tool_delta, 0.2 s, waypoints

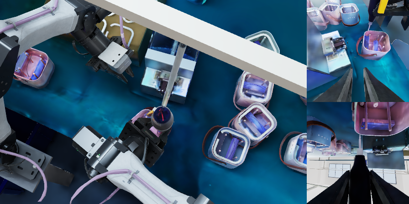R 18 940 186, 56 57 60, -73 2 68, 32. L -67 963 320, 61 58 -53, -64 -3 -77, 17. Camera 1090, 0 97 25, 100 0 0

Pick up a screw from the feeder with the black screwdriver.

R505504503499501503468 L500500500500500500501
